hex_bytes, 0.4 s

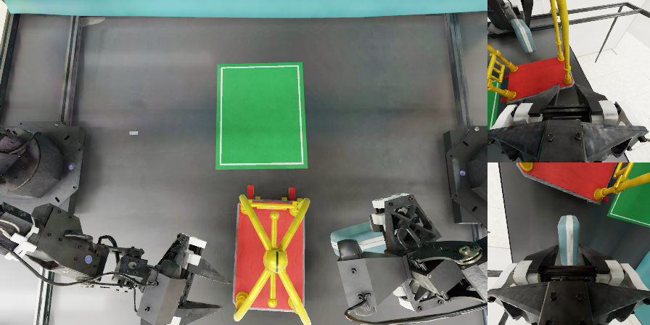R 198 553 -1, -13 98 15, -23 -17 96, 43. L -63 579 -87, 83 50 -26, -30 -1 -95, 36. Camera 680, -4 97 23, 100 4 0

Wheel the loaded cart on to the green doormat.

87C7FF79062B9B2583FFF8008008008008008006D9
